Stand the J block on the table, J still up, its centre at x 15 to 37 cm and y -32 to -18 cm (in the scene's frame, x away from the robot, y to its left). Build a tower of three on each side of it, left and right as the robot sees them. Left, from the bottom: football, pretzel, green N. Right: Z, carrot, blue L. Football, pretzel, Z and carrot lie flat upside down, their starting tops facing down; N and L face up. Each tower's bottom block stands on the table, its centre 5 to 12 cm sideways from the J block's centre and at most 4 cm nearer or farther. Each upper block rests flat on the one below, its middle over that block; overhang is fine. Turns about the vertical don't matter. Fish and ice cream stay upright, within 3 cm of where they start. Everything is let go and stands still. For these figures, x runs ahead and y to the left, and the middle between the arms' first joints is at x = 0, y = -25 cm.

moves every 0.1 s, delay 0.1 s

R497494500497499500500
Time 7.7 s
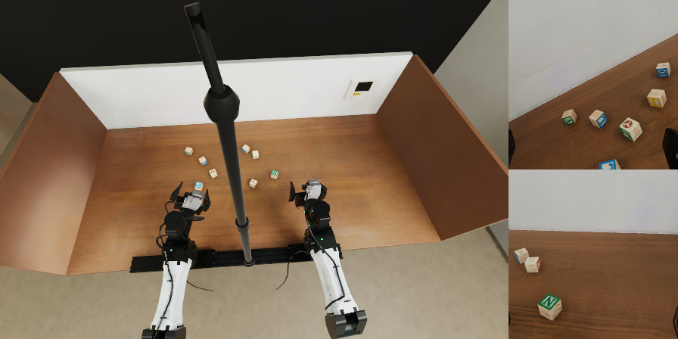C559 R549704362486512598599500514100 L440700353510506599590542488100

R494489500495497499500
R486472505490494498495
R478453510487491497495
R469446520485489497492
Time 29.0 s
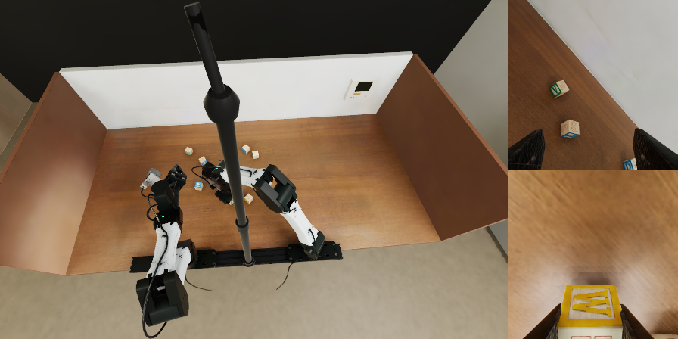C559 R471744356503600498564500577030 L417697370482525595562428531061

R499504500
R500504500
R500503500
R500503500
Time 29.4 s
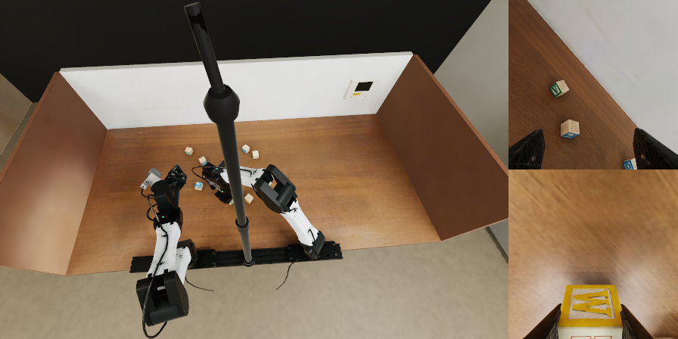C559 R471745356503600498564500577030 L417697370482525595562428531061

R499502500
R499502501
hold
hold
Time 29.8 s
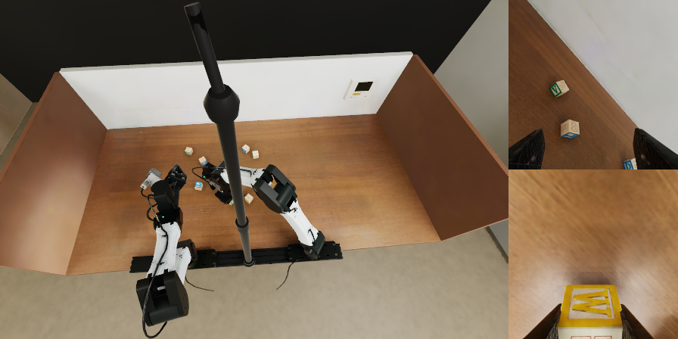C559 R471745356502600498564500577030 L417697370482525595562428531061

hold
hold
hold
R499500500500500500533
R500500500500500500533
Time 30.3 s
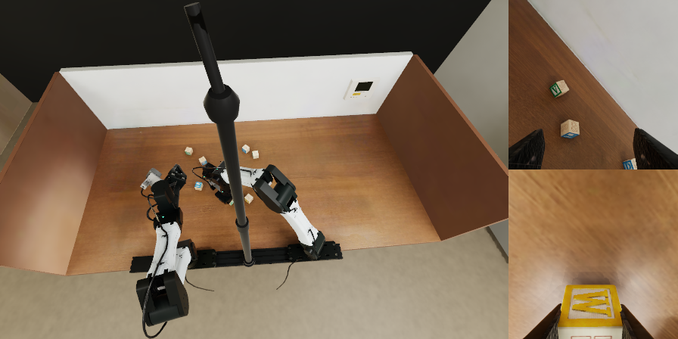C559 R471745356502600498564500577037 L417697370482525595562428531061

R500500500500500500519
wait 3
R500493500
R499487500
R499470501
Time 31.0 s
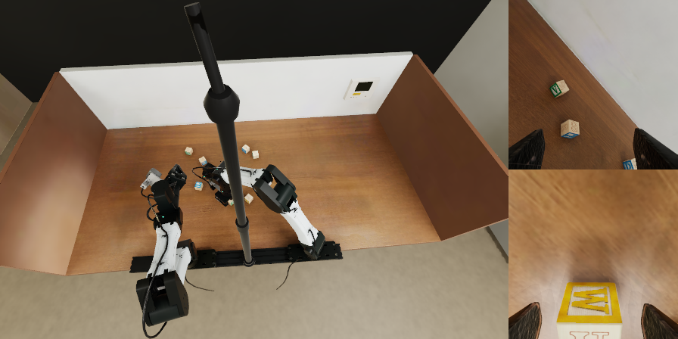C559 R472745356503600498564500577062 L417697370482525595562428531061

R496454503
R484450515506500507500
R476452524510501511500
R465466540515503515500
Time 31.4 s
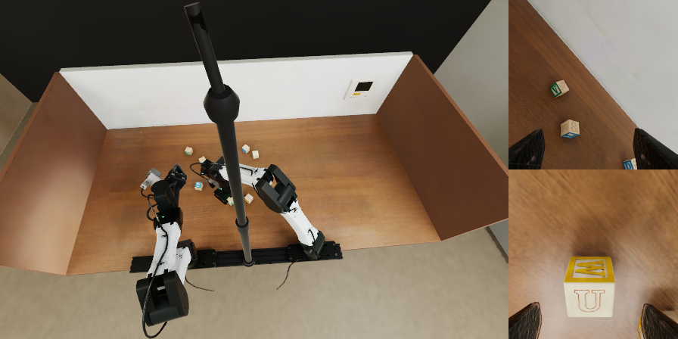C559 R471738357504600497564499577062 L417697370482525595562428531061

R458480552519505517500
R453492563522507519500
R456503566522509517500
R460504567522510517500
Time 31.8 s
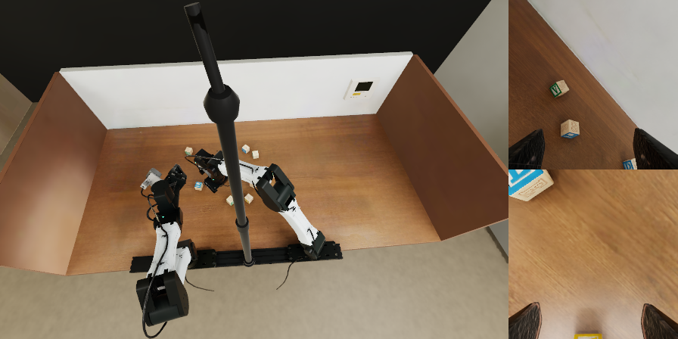C559 R453734375480596521568498573062 L417697370482525595562428531061

R460498569523511518500
R464488570523512519500
R467483570524513520500
R477482555519511516500
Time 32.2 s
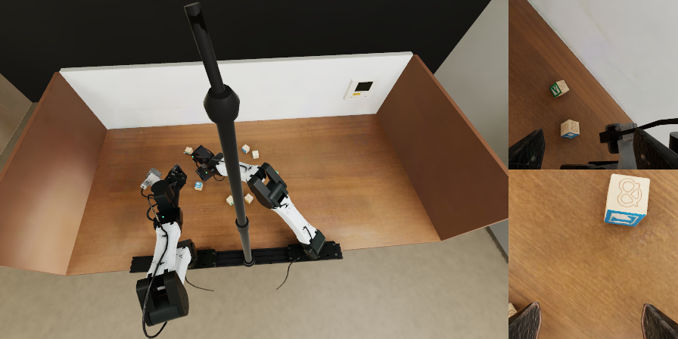C559 R437736397461579547576498565062 L417697370482525595562428531061

R486485540514509512500
R494486523508506507500
R496486514504504504500
R497484509503502503500
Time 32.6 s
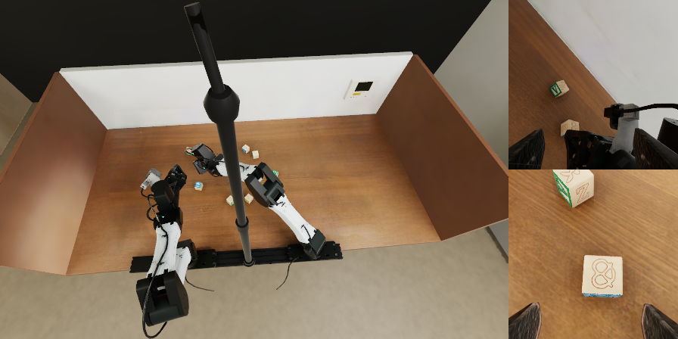C559 R434736405459571556580498560062 L417697370482525595562428531061

R497485508503502503500
R498487507502502502500
R498487506502502502500
R498489506502501502500
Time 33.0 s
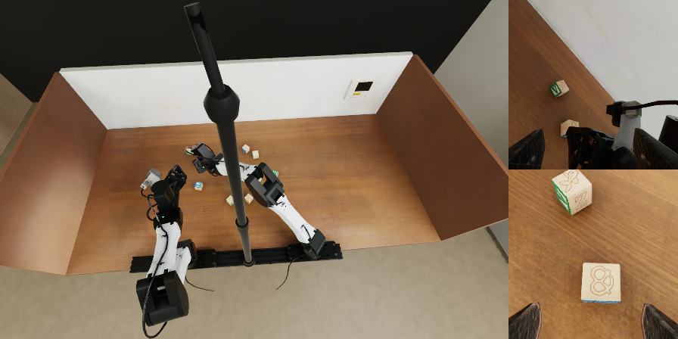C559 R434734406458570558580499560062 L417697370482525595562428531061

R500495503
R500498502
R500498501
R499498500
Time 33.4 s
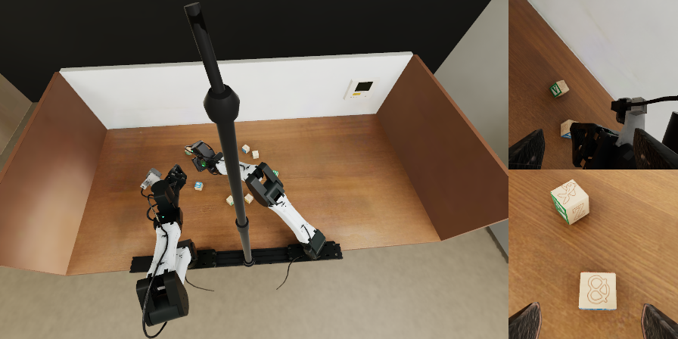C559 R433733407458569559581499559062 L417697370482525595562428531061

hold
hold
R497511505
R495522511
R495533514499501500500
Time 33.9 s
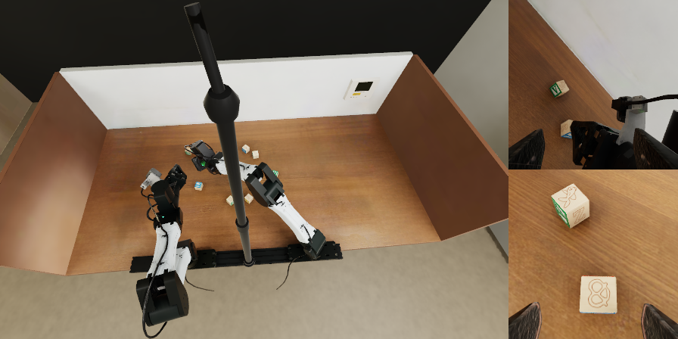C559 R432734409457568560581499559062 L417697370482525595562428531061

R496540514
R497531510
R496519507
R495505504
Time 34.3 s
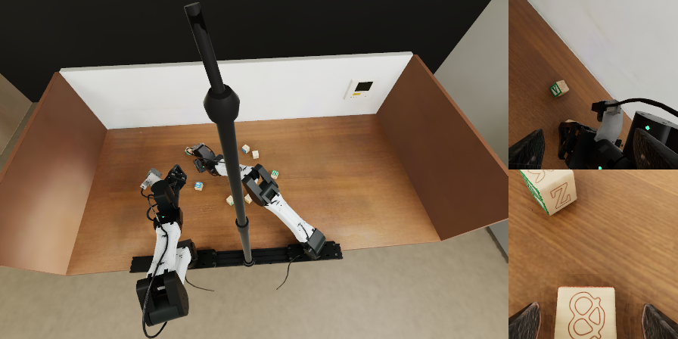C559 R432746413460571559582498557062 L417697370482525595562428531061

R494498502
R496498501
R497501500
R497502499
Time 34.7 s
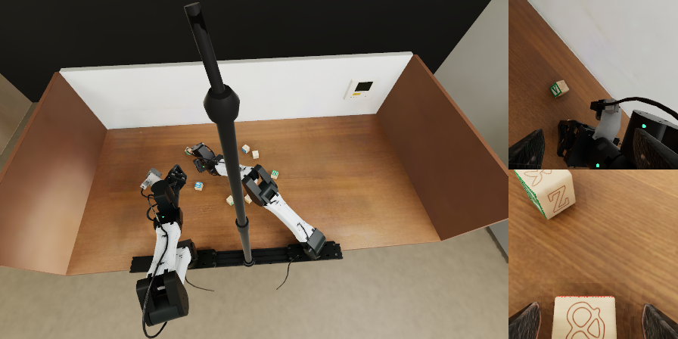C559 R431745414459569560582499557062 L417697370482525595562428531061

R497502499
R498502499
R498502499
R499502499500499500460
R499501499500499500460
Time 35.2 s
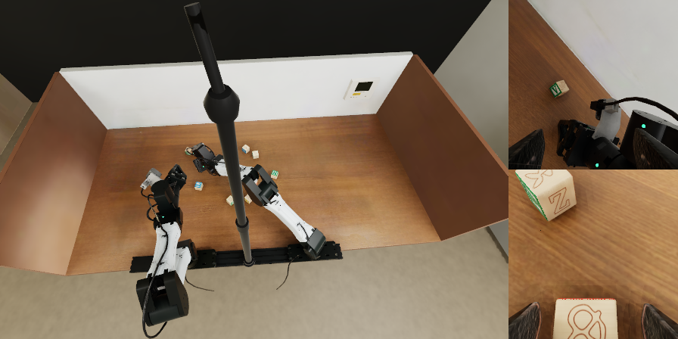C559 R431745414459569560582499557052 L417697370482525595562428531061

R500501499500500500479
R501501499500500499491
R501501499500500499491
R500501499500500499491
